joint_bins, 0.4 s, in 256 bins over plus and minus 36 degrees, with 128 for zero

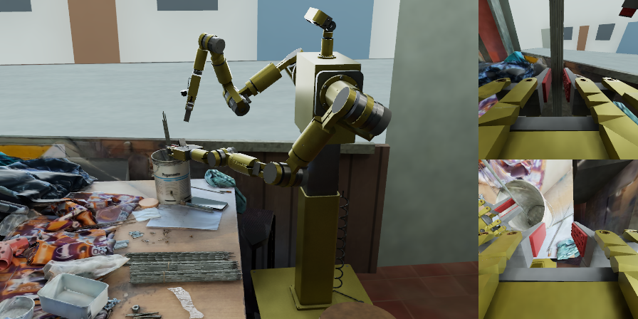R joints -36 93 -120 102 23 -138 -133, 525 -335 340, 25 -2 -97, -8 -100 0, 40. L joints -119 -109 152 -54 -15 3 -2, 599 -215 237, 48 -86 -15, -87 -49 1, 19. Camera 520 1838 926, -10 -93 -34, -99 10 0

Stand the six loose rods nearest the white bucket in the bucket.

128 128 128 128 128 128 128 127 128 128 127 125 130 133 127 130
